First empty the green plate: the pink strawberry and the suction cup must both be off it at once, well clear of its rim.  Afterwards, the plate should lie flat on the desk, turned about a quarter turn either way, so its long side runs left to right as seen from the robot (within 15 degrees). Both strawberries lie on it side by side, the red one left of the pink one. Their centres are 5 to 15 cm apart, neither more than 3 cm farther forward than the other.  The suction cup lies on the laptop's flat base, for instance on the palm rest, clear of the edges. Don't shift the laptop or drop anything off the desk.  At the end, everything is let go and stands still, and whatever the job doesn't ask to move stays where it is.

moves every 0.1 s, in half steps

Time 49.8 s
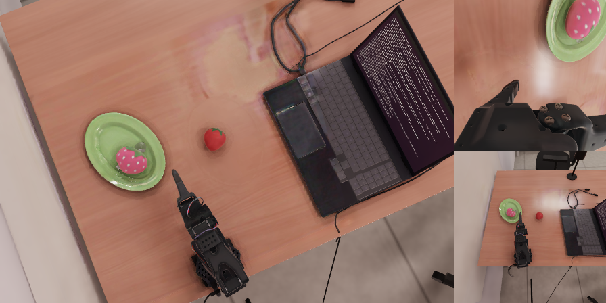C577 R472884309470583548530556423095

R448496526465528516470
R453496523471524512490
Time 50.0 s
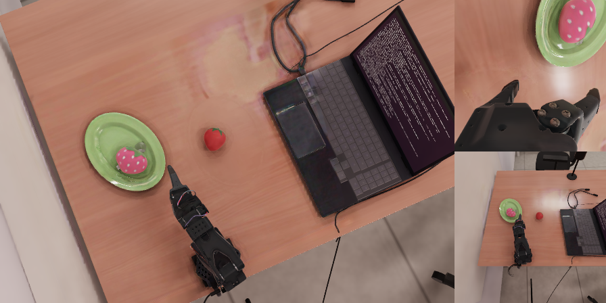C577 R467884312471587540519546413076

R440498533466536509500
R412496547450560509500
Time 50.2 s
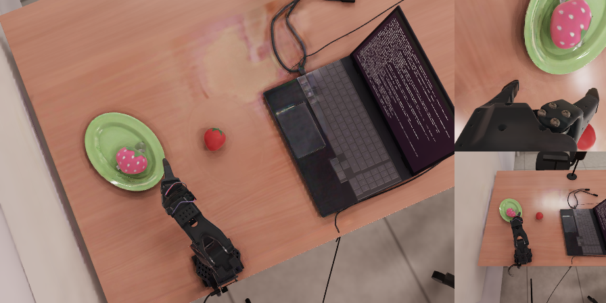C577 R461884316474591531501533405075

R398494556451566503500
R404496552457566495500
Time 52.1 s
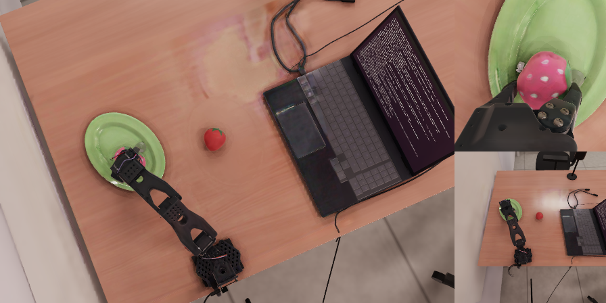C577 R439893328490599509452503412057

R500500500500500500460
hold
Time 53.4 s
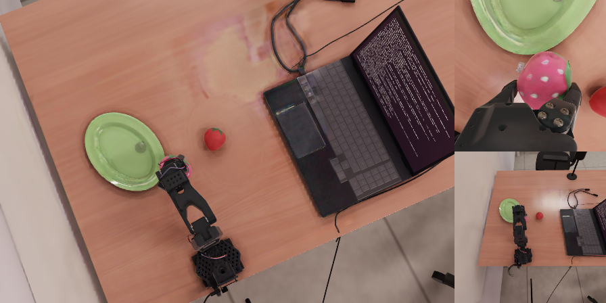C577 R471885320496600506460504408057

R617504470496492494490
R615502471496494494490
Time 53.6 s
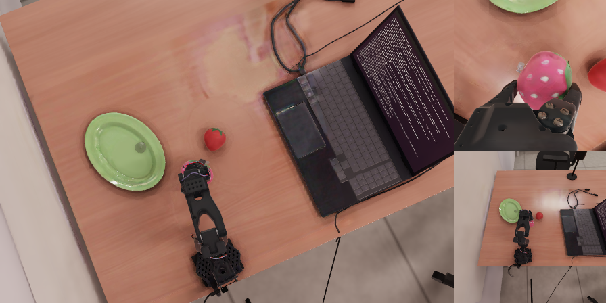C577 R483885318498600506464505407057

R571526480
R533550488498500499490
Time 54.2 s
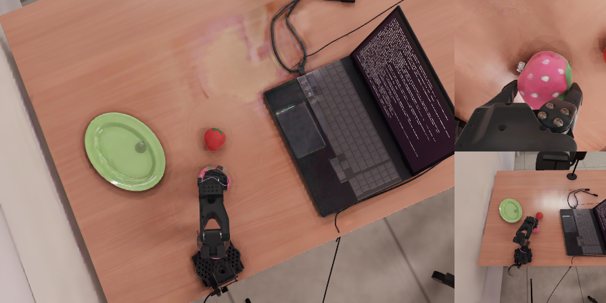C577 R491893315499600505464505407058

R500500500500498500514
hold
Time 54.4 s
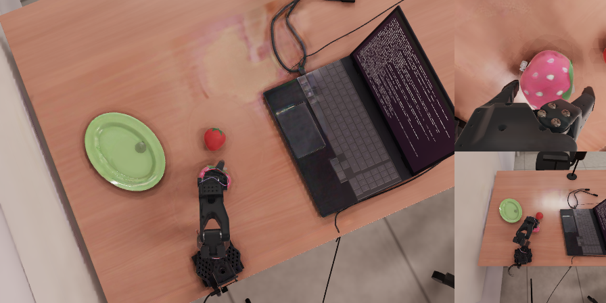C577 R491893315499600505465505407072

hold
hold
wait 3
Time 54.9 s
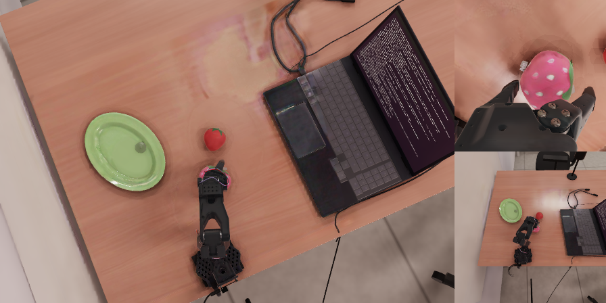C577 R491893315499600505465505406072

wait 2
R500482496
R499464493
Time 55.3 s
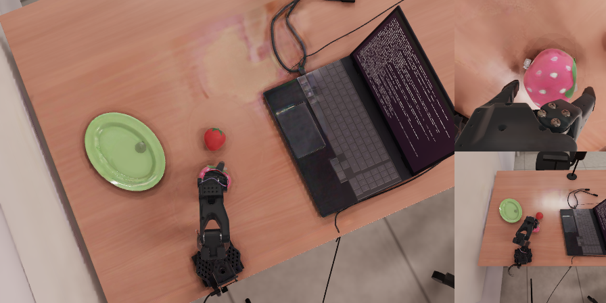C577 R491892314500600503465503406072

R471448512502484501460
R446438529502466501460
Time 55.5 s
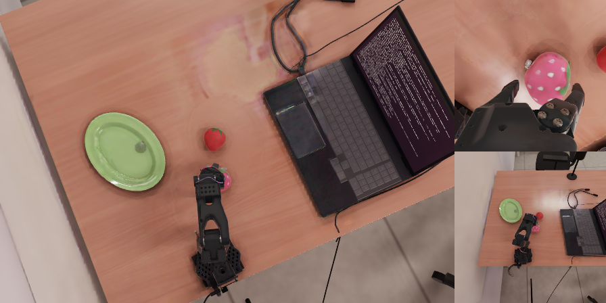C577 R487886316499600503473503404051

R415462536502446501460
R395490538502434501470
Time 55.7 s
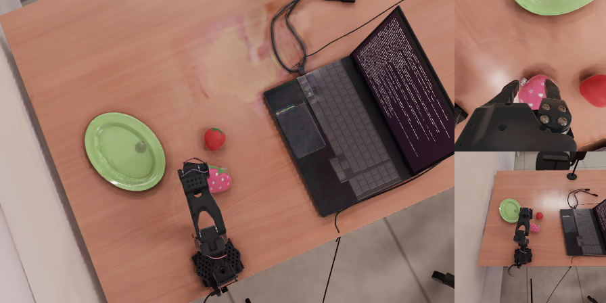C577 R477883320499600503494503400024

R387498535498432499482
R387496536500432500492
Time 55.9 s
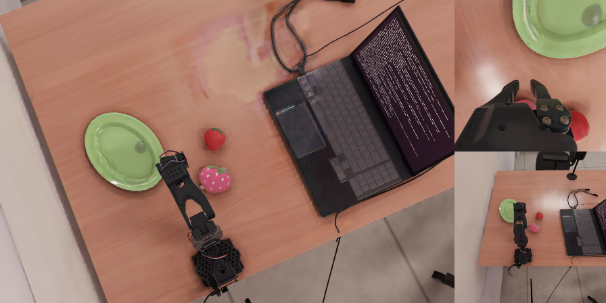C577 R465883323499600501520501402012

R386498538511430505500
R386500538519432512500
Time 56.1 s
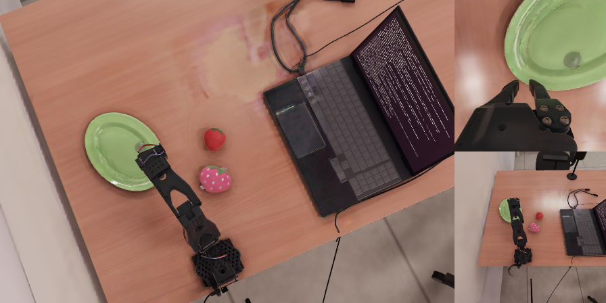C577 R453884327496600505545506411011

R427532523507458505500
R468562508495482496500
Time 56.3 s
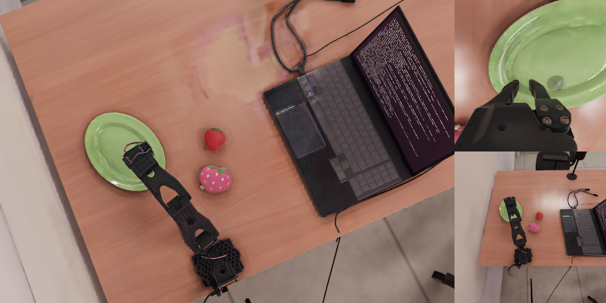C577 R448889329497600503556505417011

R488552502492494492500
R493528501
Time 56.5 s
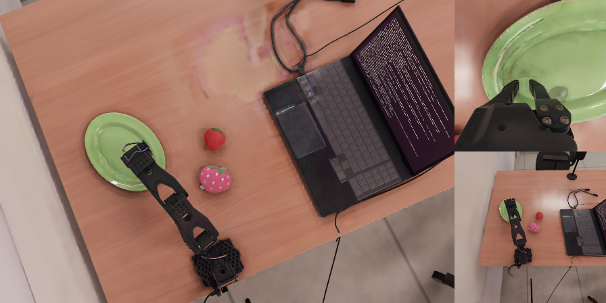C577 R447893329498600501557502418011

R495510502
R496504498
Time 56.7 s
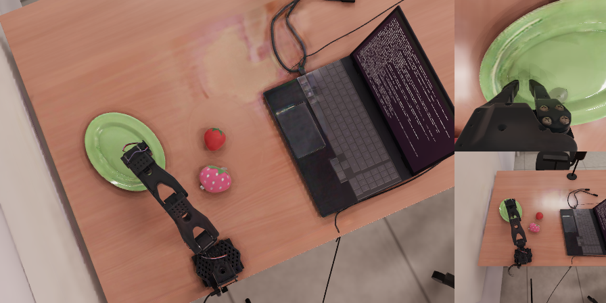C577 R447894329498600502557502418011

hold
hold
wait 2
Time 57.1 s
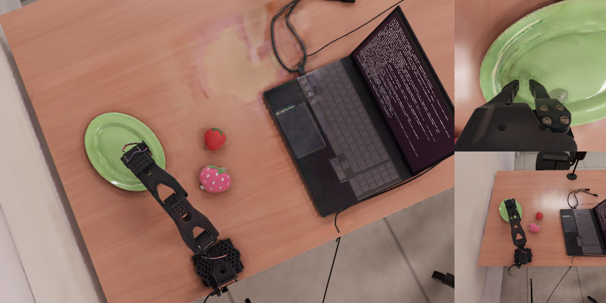C577 R447894329498600501557502418011

hold
hold
R500504500
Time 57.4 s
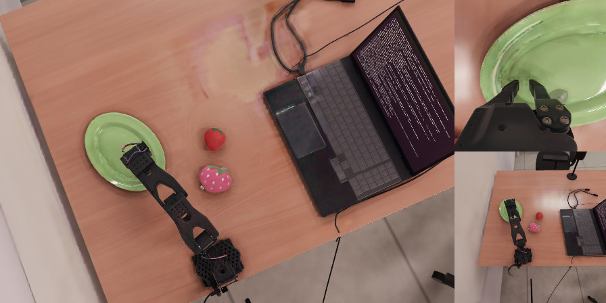C577 R446894329498600502558503418011

R500508500
R501510498
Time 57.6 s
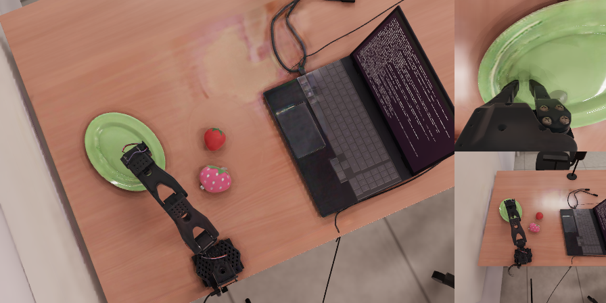C577 R446895329498600502558503418011

R500510500
R501512498
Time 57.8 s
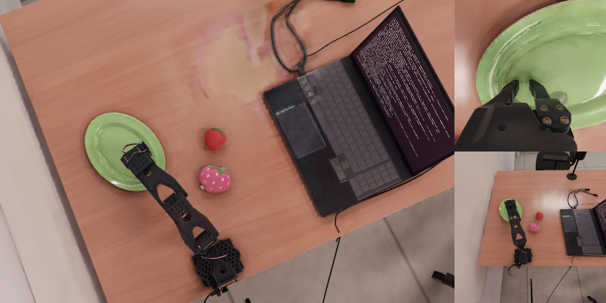C577 R446896329497600503558504418011

R503512499
R503514497
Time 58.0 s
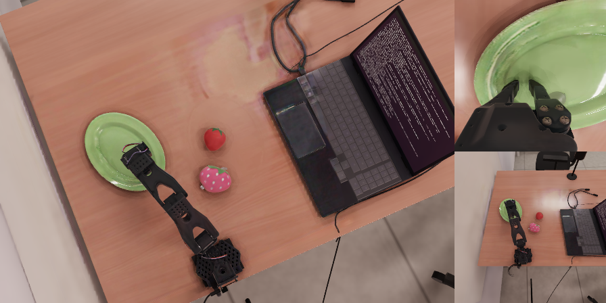C577 R446896330496600504558505418011

R500500500500500500500
R500500500
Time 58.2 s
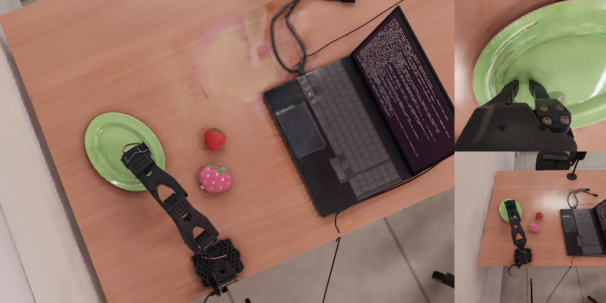C577 R445896330496600504558506418011

R501504498
R501506498
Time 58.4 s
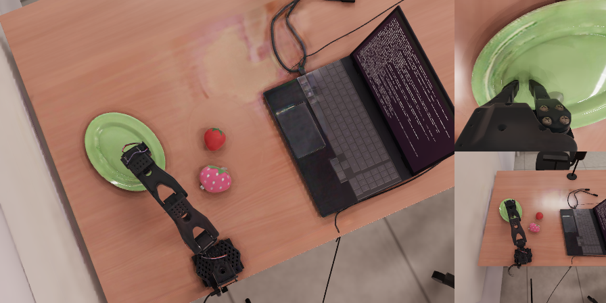C577 R445896330495600505558507418011

R512502488
R520500478
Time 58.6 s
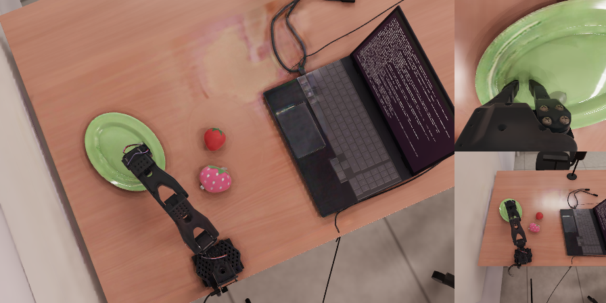C577 R447896329496600504558506418011

R530502465495500496500
R537502459495500496500
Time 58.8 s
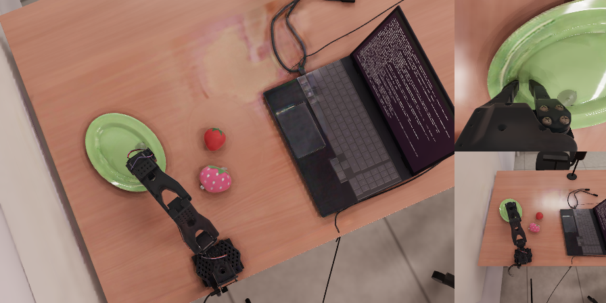C577 R450896325496600504558505418011

R539504454493500495500
R539504456493500495500
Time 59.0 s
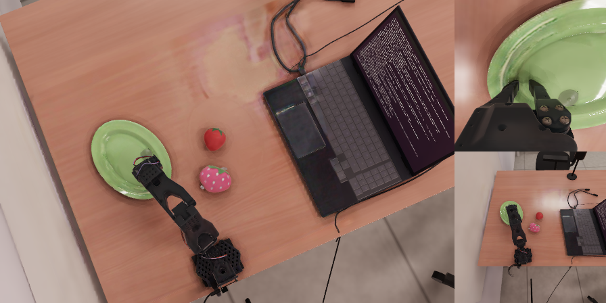C577 R453896321497600502558503418011

R533502464493500495500
R528502471493500495500
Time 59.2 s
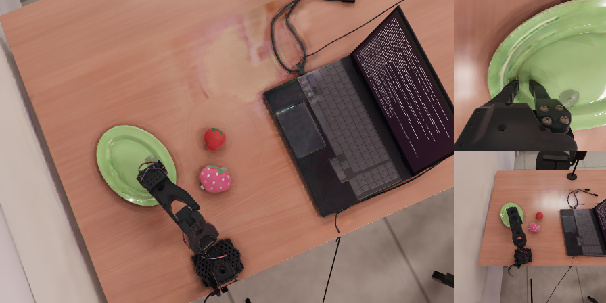C577 R456896318499600501558501418011

R515502485
R507502494
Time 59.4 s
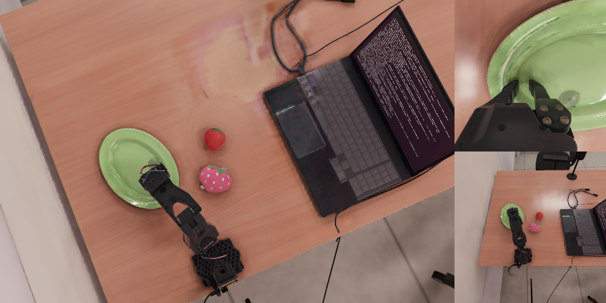C577 R457896317500600500558500418011

R503502497
R503502497
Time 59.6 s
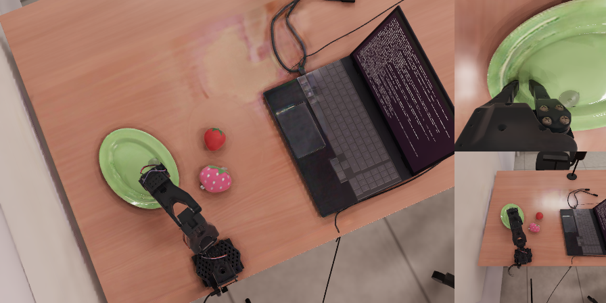C577 R457896317499600500558500418011

hold
R497488503
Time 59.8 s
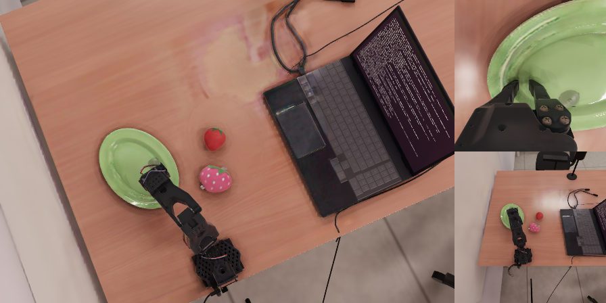C577 R457896316500600500558500418011

R492476509
R481468533502506501500
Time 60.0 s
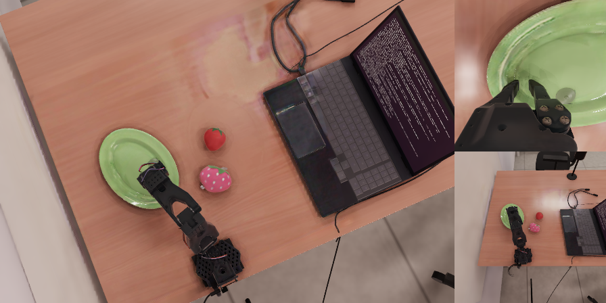C577 R456893318500600499558499418011

R474466552502510501500
R469486558503512503500
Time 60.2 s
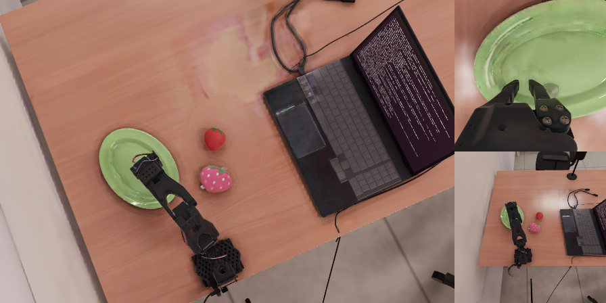C577 R453891323500600499556499417011

R470508559503512503500
R484520532502508501500
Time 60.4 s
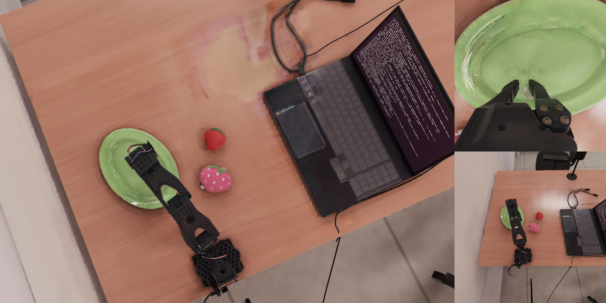C577 R450893328501600499554499416011

R495520513503504503500
R500512504
